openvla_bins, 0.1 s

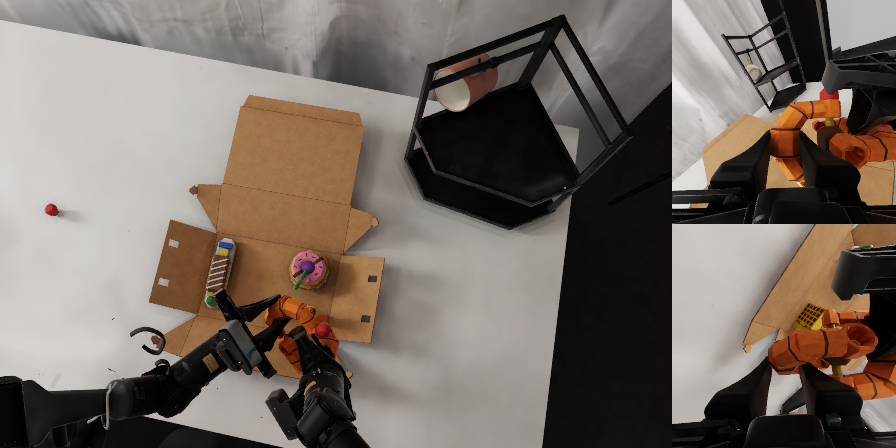R -18 232 1115, 1 -19 98, -50 -85 -16, 36. L -95 144 1099, 76 -52 39, 49 85 18, 35. Camera 1272, 0 -28 -96

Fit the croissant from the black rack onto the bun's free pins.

127 128 130 121 117 126 0 128 128 128 128 128 128 0
